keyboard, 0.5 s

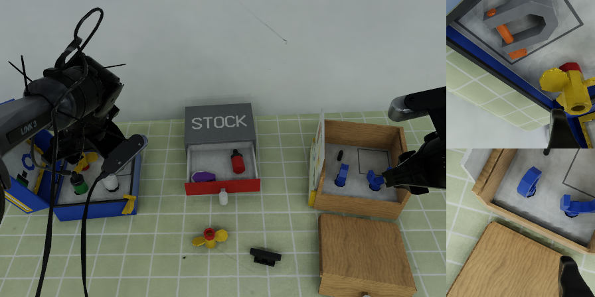R 248 429 328, -12 88 45, 97 0 25, 29. L -272 485 442, -43 86 28, -57 -1 -82, 38. Camera 581, -3 74 67, 100 4 0

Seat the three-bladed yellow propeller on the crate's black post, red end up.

R> x1 L> a4 f13 w4 x10
